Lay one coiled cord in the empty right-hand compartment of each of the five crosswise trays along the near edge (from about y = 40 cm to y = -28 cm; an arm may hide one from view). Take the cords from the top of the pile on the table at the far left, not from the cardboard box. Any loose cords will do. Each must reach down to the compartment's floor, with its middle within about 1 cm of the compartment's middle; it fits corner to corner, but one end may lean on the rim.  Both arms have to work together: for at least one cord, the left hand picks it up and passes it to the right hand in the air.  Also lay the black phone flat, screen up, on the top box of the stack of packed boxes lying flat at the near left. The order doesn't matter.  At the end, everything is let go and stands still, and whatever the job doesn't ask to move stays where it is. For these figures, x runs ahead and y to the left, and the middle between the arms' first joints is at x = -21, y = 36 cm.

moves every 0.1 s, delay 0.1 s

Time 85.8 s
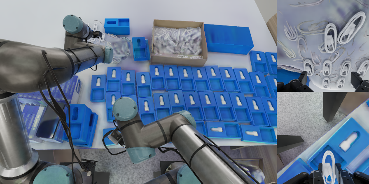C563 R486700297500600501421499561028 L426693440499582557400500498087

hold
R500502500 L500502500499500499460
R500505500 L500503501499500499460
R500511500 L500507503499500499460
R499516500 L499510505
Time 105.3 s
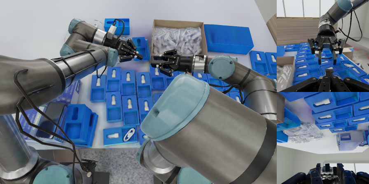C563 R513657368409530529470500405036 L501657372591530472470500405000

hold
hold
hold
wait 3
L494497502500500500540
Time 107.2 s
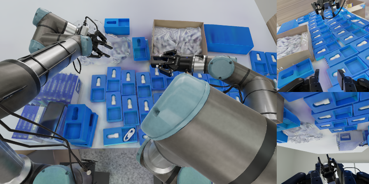C563 R512658368409530529470500405036 L457668389575566501470535411040

L437522520550525523500
L440520517549529525500
L443519516548531526500
L444519516546533528500
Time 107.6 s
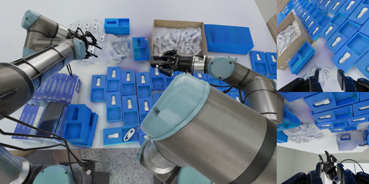C563 R512658368409530529470500405036 L442674394563576516445559441040

L444519515544534530500
L444519515542535532500
L444519515541535534500
L443518515538535536500
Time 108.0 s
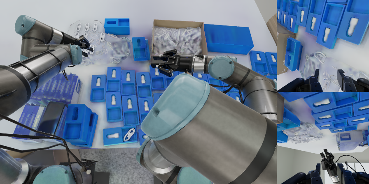C563 R512658368409530529470500405036 L431678398552581528422558477040

L443519515536535538500
L447522517533534538500
L452526518530532538500
L463529520525527532500
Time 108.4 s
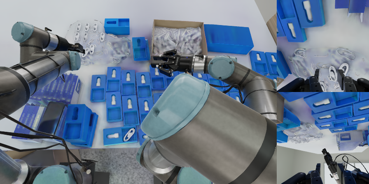C563 R512658368409530529470500405036 L418683401537583541407533517040

L472530521520522527500
L484528518513515519500
L492524515508510512500
L497517510505506507500
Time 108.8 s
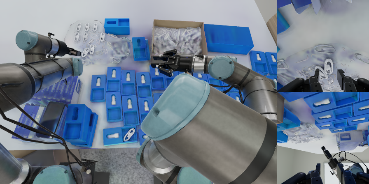C563 R512658368409530529470500405036 L411690406526582550408506539040

L499511507502503504500
L500506504
L500503503
hold
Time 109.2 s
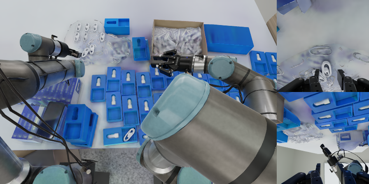C563 R512658368409530529470500405036 L410693408525582551410500543040

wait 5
L501501501500499499500
L503503502500497499500
L505508506500495499500
L507513509500494500500
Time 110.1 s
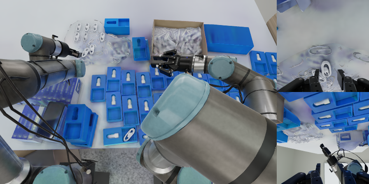C563 R512658368409530529470500405036 L411694409524582552409500542040

L509518512500493500500
L509521514500494500500
L509523515500495500500
L508523515
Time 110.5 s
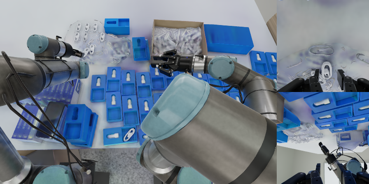C563 R512658368409530529470500405036 L413698412521582553407500537040

L506522514
L505520513
L504516510
L503512508
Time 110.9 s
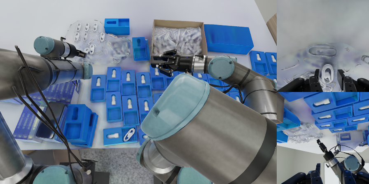C563 R512658368409530529470500405036 L414703415520582553406500535040

L502508505
L501505503
L501503501
hold
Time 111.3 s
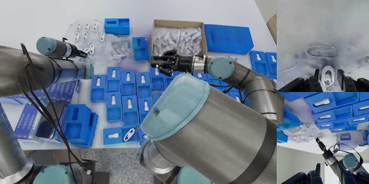C563 R512658368409530529470500405036 L415705416520582553406500535040

hold
hold
hold
hold
L500499500500500500460
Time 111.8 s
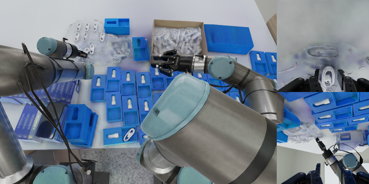C563 R512658368409530529470500405036 L415706417520582553406500535040

L500498500500500500460
L500498500500500500460
hold
L500498500500500500473
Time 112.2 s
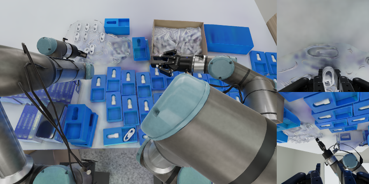C563 R512658368409530529470500405036 L415706417520582553406500535027

L500498500501500500473
L500494500500500500473
L500489500
L500479499498498496490
L501470499496495493490
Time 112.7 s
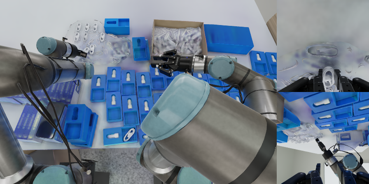C563 R512658368409530529470500405036 L415704416520582553406500535027

L507461496490489484490
L512455492486483477490
L522453486479477470490
L530453481474472465490
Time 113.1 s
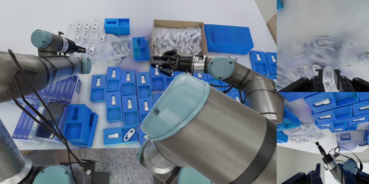C563 R512658368409530529470500405036 L416696416525583549405513527027

L538455476469468462490
L542456473466466461490
L545457471463465463490
L546457471461465464490
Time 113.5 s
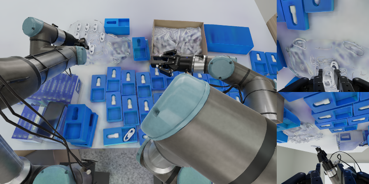C563 R512658368409530529470500405036 L425685410540584537410544497027

L546458471459466467490
L547458471457466468490
L549460470454467470490
L551461470452468472490
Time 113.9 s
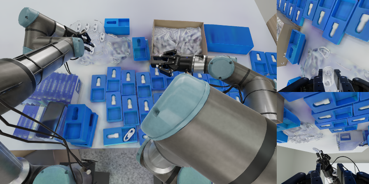C563 R512658368409530529470500405036 L436675403555580523433559456027

L557464468450471474490
L563466467449474475490
L573469464450480475490
L581471462451486475490
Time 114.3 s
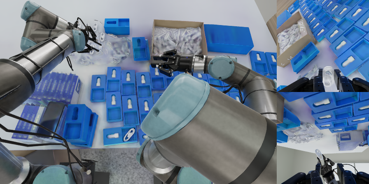C563 R512658368409530529470500405036 L449667395569572507461545420027

L590472458456494474490
L597473456460500473490
L599478456466504474490
L599481457470506475490
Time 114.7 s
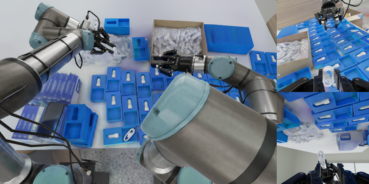C563 R512658368409530529470500405036 L473659384584552486474516405027

L589489462477506480490
L579495467482505484490
L560501476488504489490
L545504483492502493490
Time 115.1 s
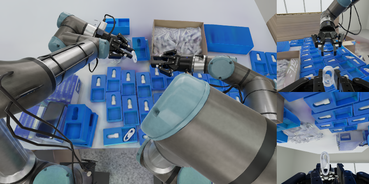C563 R512658368409530529470500405036 L492656376590536475472504404027

L528505489496502496490
L516504494498501498490
L508503497
L504503498
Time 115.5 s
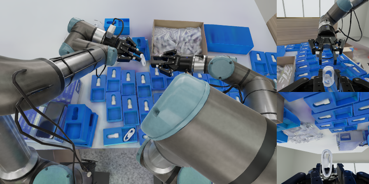C563 R512658368409530529470500405036 L501657373591530472470501405027

L502502499
L501502500
hold
hold
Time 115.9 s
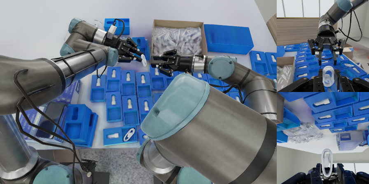C563 R512658368409530529470500405036 L501657372591530471470500405027

hold
hold
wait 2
R498502500500500500505
R496503501500499500505
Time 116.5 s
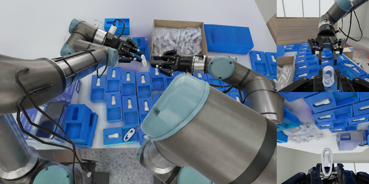C563 R512658368409530529470500405036 L501657372591530471470500405027

R491506503500499500505
R487509504500499500505
R482510506
R478511507
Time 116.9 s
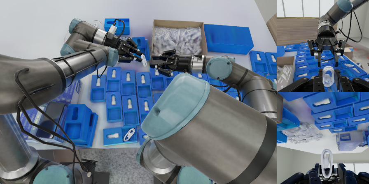C563 R510659369409530528470500404042 L501657372591530471470500405027

R478510507
R478509506
R482507505
R486505504
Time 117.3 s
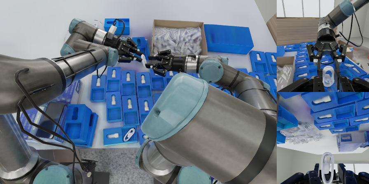C563 R505661371409530528471500404042 L501657373591530471470500405027

R491503503
R495502502
R497501501
hold
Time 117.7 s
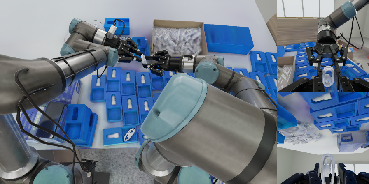C563 R503662371409530528471500404042 L501657373591530471470500405027

hold
hold
hold
R500500500500500500460
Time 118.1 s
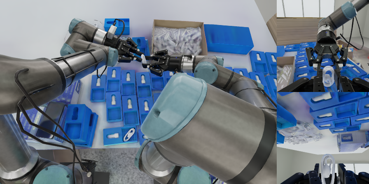C563 R503662371409530528471500404042 L501657373591530471470500405027

R500500500500500500460
R500500500500500500460
hold
R499500499500500500470
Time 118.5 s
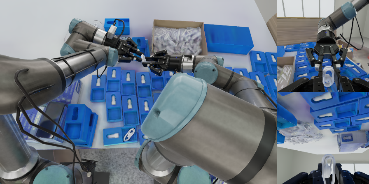C563 R503662372409530528470500404029 L501657372591530471470500405027

R499501499500500500472
R499501499500500500472
R499501499500500500472
hold
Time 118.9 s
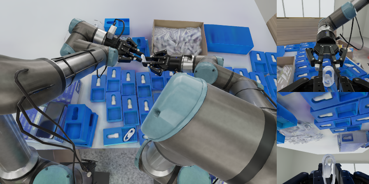C563 R503662372409530529470500405028 L501657372591530471470500405027

hold
hold
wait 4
L500500500499500500514
L500500500499500500513
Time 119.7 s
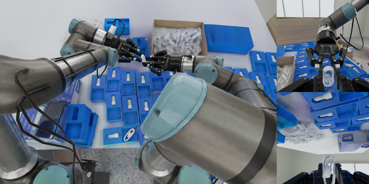C563 R503662372409530529470500405028 L501657372591530471470500405027

L500500500499500500513
L500500500500500500513
R503498498 L495498502500500500510
R507497497 L491497503
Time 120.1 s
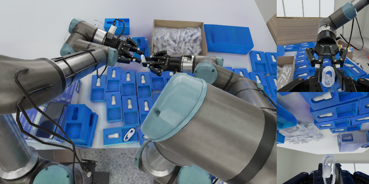C563 R503662371409530528470500405028 L501657372591530471470500405040

R519495493497501499490 L478497508504500504500
R530492490495503497490 L467496513507499509500
R548493480487507494490 L451503522515499518500
R563495470481510491490 L437509530521498526500
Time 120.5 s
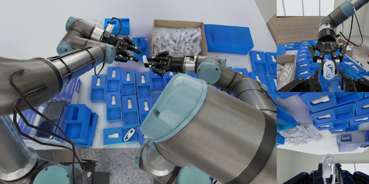C563 R507662369410532528469497405028 L495657375590535473470502405040

R578500458472516488490 L427521539529498533500
R590505448466521486490 L419529546535498538500
R598509441461527484490 L419534548540501539500
R602512435458531483490 L420536548543505539500
